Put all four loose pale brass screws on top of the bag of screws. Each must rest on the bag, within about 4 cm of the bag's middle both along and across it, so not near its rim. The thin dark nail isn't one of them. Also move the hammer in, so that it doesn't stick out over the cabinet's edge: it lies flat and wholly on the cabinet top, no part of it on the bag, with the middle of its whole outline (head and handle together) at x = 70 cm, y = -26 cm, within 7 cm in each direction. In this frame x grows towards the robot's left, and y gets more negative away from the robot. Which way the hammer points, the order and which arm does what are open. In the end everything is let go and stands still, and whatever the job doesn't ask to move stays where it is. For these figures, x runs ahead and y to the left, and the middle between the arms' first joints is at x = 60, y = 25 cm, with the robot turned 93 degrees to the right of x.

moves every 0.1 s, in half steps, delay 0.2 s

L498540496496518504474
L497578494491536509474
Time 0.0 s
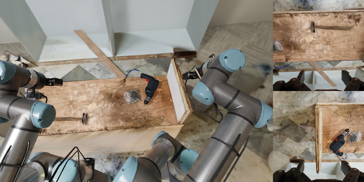C557 R575658375496589546400499492087 L395656362497588547400499494087

L497626490485564515474
L495660487478586520490
L495678485474602524491
L494686483471612525500
L494686481469618527500
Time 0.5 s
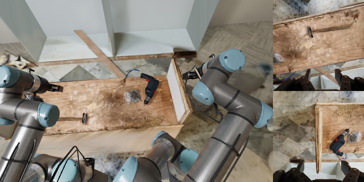C557 R575658375496589546400499492087 L395666361501590544401495511061

L494684481469620527500
L494684481469620527500
L492684481469620527500
L492690481469620525500
L492694481469620527500
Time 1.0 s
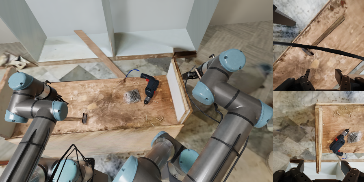C557 R575658375496589546400499492087 L394693359508596526426488566062

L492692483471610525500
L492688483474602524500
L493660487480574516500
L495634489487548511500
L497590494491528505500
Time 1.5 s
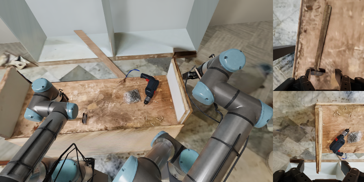C557 R575658375496589546400499492087 L393722357504600506479495598062

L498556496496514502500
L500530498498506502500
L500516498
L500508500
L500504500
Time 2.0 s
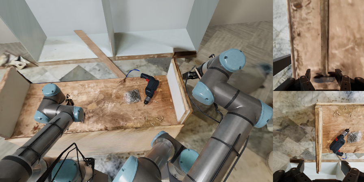C557 R575658375496589546400499492087 L392737356500600500499500600062

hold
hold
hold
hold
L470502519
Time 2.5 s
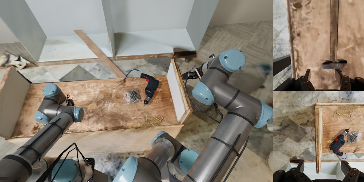C557 R575658375496589546400499492087 L392738356500600500500500600062

L440504538500502500500
L406522559
L382538575500504500500
L402570561
L427594545
L455592526
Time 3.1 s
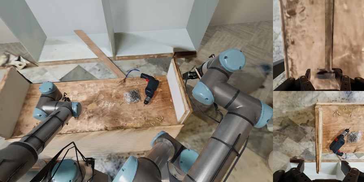C557 R575658375496589546400499492087 L383741361500600500500500600062

L477580514
L487558505500500500460
L494538501500500498460
L496520500500500498460
L498510500
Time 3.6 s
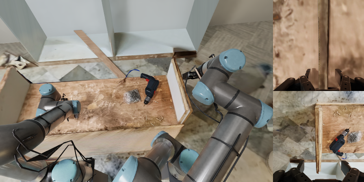C557 R575658375496589546400499492087 L376753366500600500501500600062

L500504500500500500460
L500502500500500500470
L500502500500500500474
L500502500500500500474
L500500500500500500474
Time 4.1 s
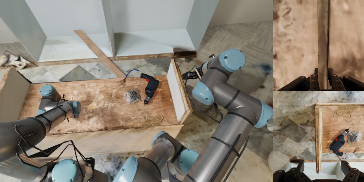C557 R575658375496589546400499492087 L376754366500600500501500600026

hold
L500490500
L500490500
L504462502
L509436507
L545424531502486500490
L582422550502474500490
L618440572502460500490
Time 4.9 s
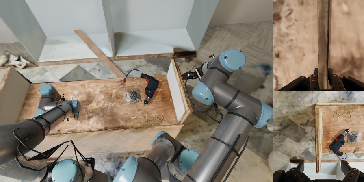C557 R575658375496589546400499492087 L376751366500600499501501600026

L641458584500450500490
L656474592500442500490
L663484596500436500490
L667492597500432500490
L669494597500430500490
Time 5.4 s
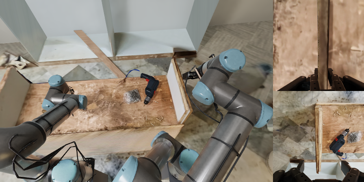C557 R575658375496589546400499492087 L390743374500600500484500599026

L671496599500428500490
L671496599500428500490
L671496599500428500490
L671498597500430500490
L671498597500432500490
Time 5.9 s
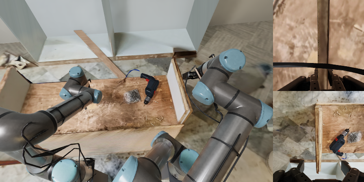C557 R575658375496589546400499492087 L415743389500600500450500587026

L673498597500432500490
L671506597502436498490
L669514597502440498490
L639540578500452498490
L609562561500464500490
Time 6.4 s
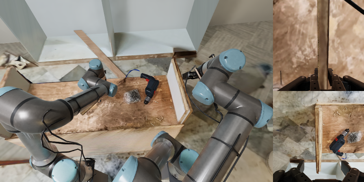C557 R575658375496589546400499492087 L443743405500600500421500561026

L571564539500478500490
L542556524500488500490
L523540514500494500536
L511524509500498500536
L505512507500498500536
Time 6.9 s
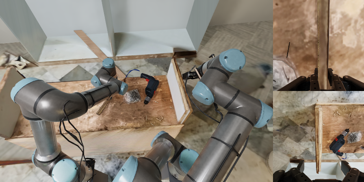C557 R575658375496589546400499492087 L458751413500600499411500546026

L503504506502500500536
L502502504500500500526
L502500504500500498510
hold
hold
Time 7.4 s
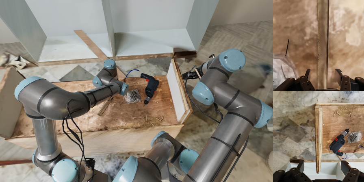C557 R575658375496589546400499492087 L459753414499600500411500545062

hold
hold
L500466502
L500436502
L477392494
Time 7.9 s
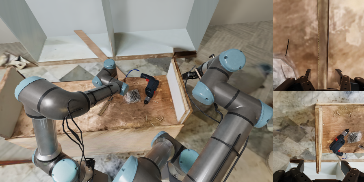C557 R575658375496589546400499492087 L459753414500600499411500545062

L457356488
L412356475
L377368466
L343396457
L320422450
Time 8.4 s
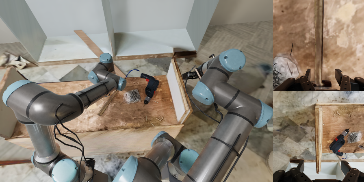C557 R575658375496589546400499492087 L454738413501600499411501545062

L306442445
L300452444
L297456442
L297460442
L295460442
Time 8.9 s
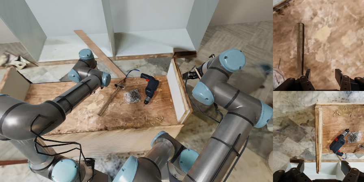C557 R575658375496589546400499492087 L431727408501600500411501545062

L295460440
L295460440
L295462440
L312464446
L330468449
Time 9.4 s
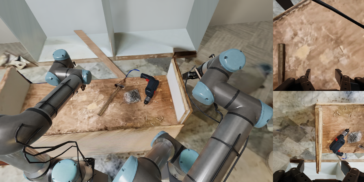C557 R575658375496589546400499492087 L397720399501600500411501545062

L377474464
L420482476
L455488486
L477494492
L488496495
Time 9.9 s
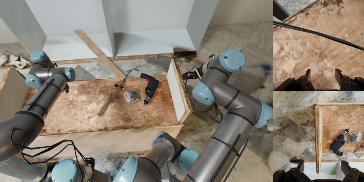C557 R575658375496589546400499492087 L375716393501600499411501545062

L496498498
hold
hold
hold
hold
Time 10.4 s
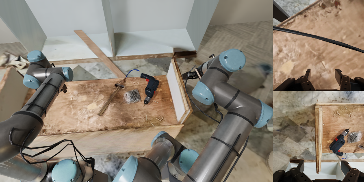C557 R575658375496589546400499492087 L373715392501600499411501545062

R477534494496502500460
R455568488492502499460
R426610479484504498460
R406642473480504500490
R393662467476506500460
R385674465472506499460
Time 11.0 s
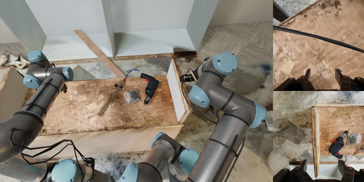C557 R571665374496590543400499493070 L373715392500600500411501545062

R379680462470508499471
R379684462468508499473
R377684460468508497480
R377684460466508497493
R377684460466508497500
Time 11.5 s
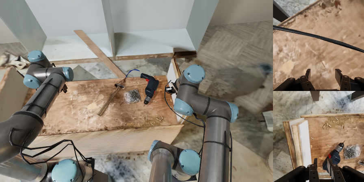C557 R554690369497595530400498496024 L373715392500600500411501545062

R377686460466508497500
R377686460468508497500
R379686460470508499500
R387678461472508499500
R395670464476506500500
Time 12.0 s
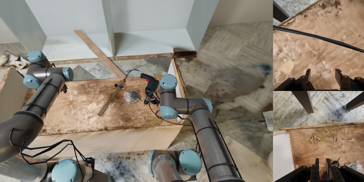C557 R535718364499599513400499501020 L373715392500600499411501545062

R419642470482504498500
R440616478486504499500
R463578484492502499500
R479548490
R488526495
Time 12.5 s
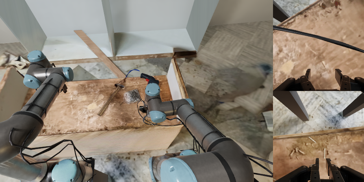C557 R522740360500600502400500504020 L373715392500600499411501545062

R494514497
R496508498
R498504498
hold
hold
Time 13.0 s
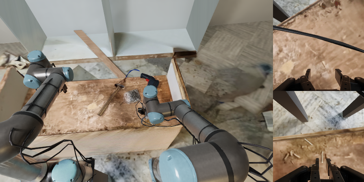C557 R519745359500600500400500504020 L373715392500600499411501545062

hold
R498522502
R496544504
R496556504
R496562504
R498552502
R498544502
R498530500
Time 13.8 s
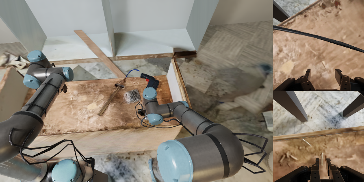C557 R519750359500600500400500504020 L373715392500600499411501545062

R498518500
R500510500
R500504500
hold
hold
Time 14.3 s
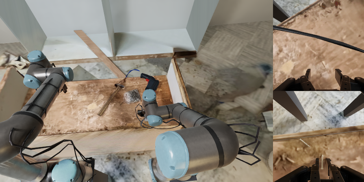C557 R519755359500600500400500504020 L373715392500600499411501545062

hold
R500502500500500500480
R500504500500500500480
R500504500500500500480
hold
R500502500500500500490
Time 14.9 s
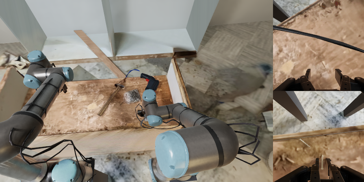C557 R519756359500600500400500504020 L373715392500600499411501545062

R500500500500500500495
R500500500500500500495
R498468502500500500495
R495436506
R474408538
R453388572
R429404610
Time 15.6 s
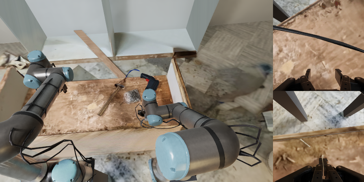C557 R519755359500600500400500504005 L373715392500600499411501545062

R410422636
R399452655
R390474664
R387498670
R385516672
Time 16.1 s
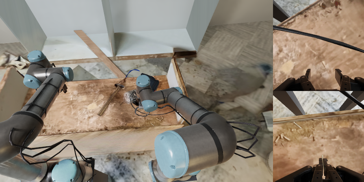C557 R508741376500600500400500504005 L373715392500600499411501545062

R399544651
R413566630
R439570591
R460566558
R479546532500500500514
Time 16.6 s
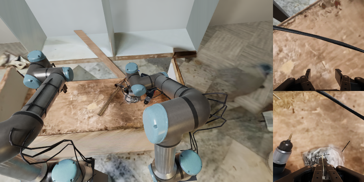C557 R493744399500600500400500504005 L373715392500600499411501545062

R488528519500500500510
R495514510500500500510
R497506506500500500510
R498502504
hold
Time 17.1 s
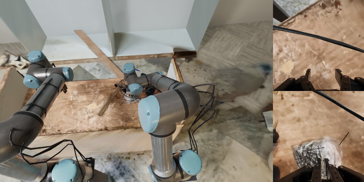C557 R489751404500600500400500504014 L373715392500600499411501545062

hold
hold
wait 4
R509470487500500500520
R516440475500498500520
R542426438504496500520
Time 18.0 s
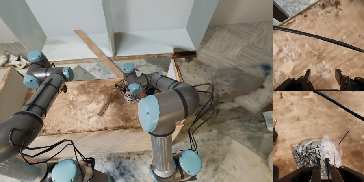C557 R489751405500600500400500504015 L373715392500600499411501545062

R566422404506492501520
R587436374508490499510
R601450353510488499500
R608466344512486499500
R610476336512484499500
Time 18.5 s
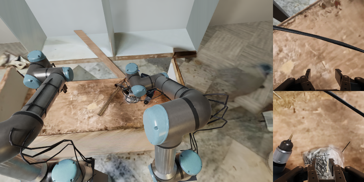C557 R495742395500600502400500501035 L373715392500600499411501545062

R613486334514484501500
R613490332514484501500
R613500332512484501500
R613508334512486501500
R601524351510488499500
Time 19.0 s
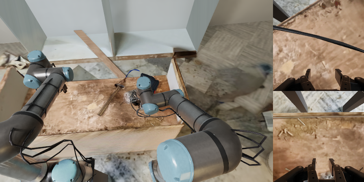C557 R512737371499600508400500494035 L373715392500600499411501545062

R591540366508490499500
R565552406506492499500
R542558440504496500500
R523546468
R512532485
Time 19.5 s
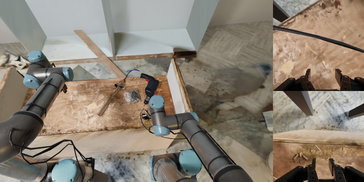C557 R526741350499599513401500488035 L373715392500600499411501545062

R507518493
R504510496
R502506498
R502504498
hold
